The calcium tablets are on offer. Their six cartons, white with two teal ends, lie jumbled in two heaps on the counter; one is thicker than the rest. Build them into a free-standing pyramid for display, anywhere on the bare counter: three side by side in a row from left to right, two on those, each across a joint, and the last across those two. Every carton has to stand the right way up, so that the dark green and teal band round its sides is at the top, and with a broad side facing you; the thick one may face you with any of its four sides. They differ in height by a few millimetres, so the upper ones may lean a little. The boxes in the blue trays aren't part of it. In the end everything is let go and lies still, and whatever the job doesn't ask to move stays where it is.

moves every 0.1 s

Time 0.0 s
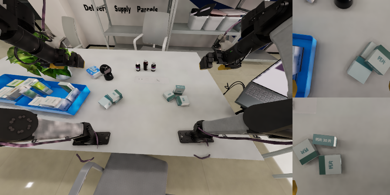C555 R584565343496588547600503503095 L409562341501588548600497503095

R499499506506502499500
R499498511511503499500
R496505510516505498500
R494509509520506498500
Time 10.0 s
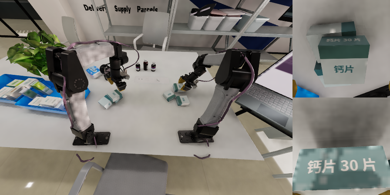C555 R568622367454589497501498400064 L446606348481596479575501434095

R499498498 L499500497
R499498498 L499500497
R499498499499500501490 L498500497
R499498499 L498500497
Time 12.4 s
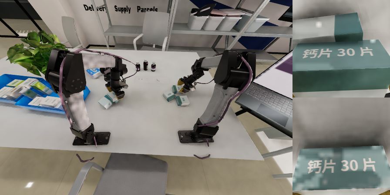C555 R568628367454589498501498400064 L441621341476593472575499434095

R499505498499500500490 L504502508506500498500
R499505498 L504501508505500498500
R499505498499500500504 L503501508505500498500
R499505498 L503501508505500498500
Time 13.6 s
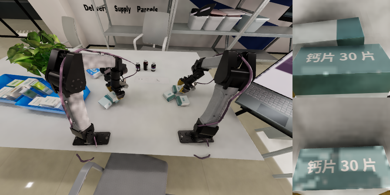C555 R568628367453588498500498400064 L441621342477594474575500433095

R501504498 L502500504504500498500
R501504498 L502500504504500498500
R501504498499499499490 L502500504504500499500
R501504498 L502500504503500499500
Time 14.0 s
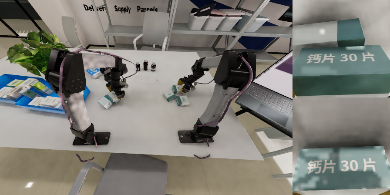C555 R568628367453588498500498400064 L441621342477594474575500433095

R501504498499500499504 L502500503503500499500
R501504498 L502500504503500499500
R501505498499499499490 L502500504503500499500
R501505498 L501500504503500498500
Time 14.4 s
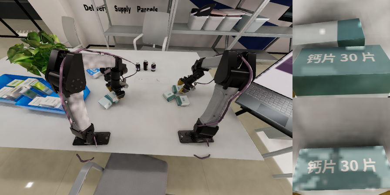C555 R568628367453588498500498400064 L441621342477594474575500433095

R501504498499499499504 L501500504503500498500
R501504498 L502500504503500499500
R501504498 L503500503503500499500
R501504498499499499531 L502500503503500499462
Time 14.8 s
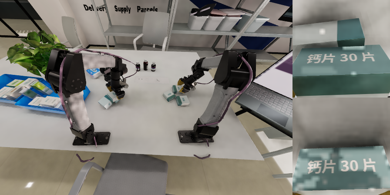C555 R568628367452588498500498400069 L441621342477594474574500433086

R501504498499499499531 L502500504503499499462
R502503498499500499519 L502500504503499499479
R502498500 L501500504503499499493
R502496502 L502500504503499499493
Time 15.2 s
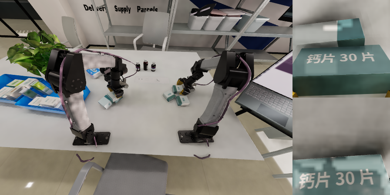C555 R567630366452588496500496400093 L441621342477594474574500433064

R501495501 L502500504503499499493
R501495501 L502500503503499499490
R501495501 L502500504503499499490
R505488501501499498500 L502500504503499499504
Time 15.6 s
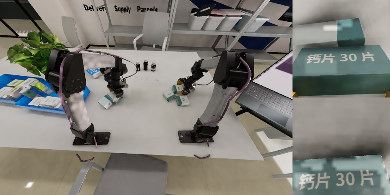C555 R567630366452588496500496400093 L441621342477594474574500433064

R508481501 L502500504503500498500
R510475500502498498500 L509485510510495496490
R511470502503497498500 L517470517516491494490
R514467499503495498500 L535460521531486488504
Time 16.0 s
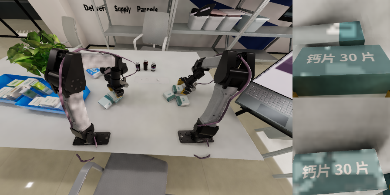C555 R569627366453588495502495400093 L443619344478595479576503435064

R515464496504492498500 L549453522544483482500
R514456495510482494500 L555456513554479479490
R513449495516473491500 L556464509558477477490
R502452490520460490500 L557473509560474474504
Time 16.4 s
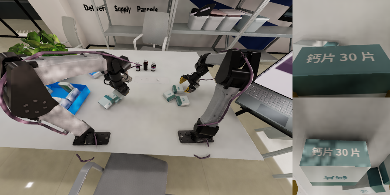C555 R573620365457590494517501401093 L458609340493597522584517449064

R493459485521450490500 L558474513562472471500
R488470480520444491500 L561472515564471467490
R487478478519441491500 L561467515565471463490
R491482478518441492500 L562469512563473462504
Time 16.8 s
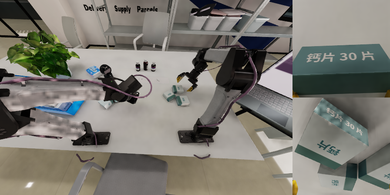C555 R569615359467594490564514424093 L476611335504574567593522470064

R493482479518440492500 L560471507561475461500
R493481481518439492500 L554481504554478465490
R493480480517437492500 L545490499548480469490
R494479481516437493500 L530493500537483473504
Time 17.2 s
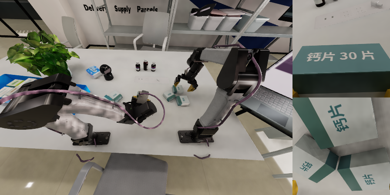C555 R566614352480597487595517475093 L494617332507536593598516487064

R496479482515436493500 L518494501529486475500
R497479482513436493500 L507494503520489480490
R497480482511436493500 L502497502514492485490
R498480483510435492500 L499494502509494488490
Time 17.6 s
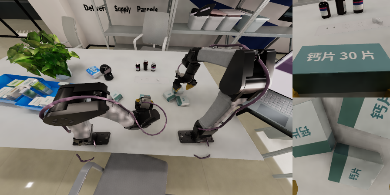C555 R565612346493599488592512537093 L497621332502519598600508496064

R499481484508435492500 L498491501507495490504
R500481485507436492500 L498489501505497491500
R500482487506436492500 L498491500504497492490
R500485488505438491500 L498492500503498493490
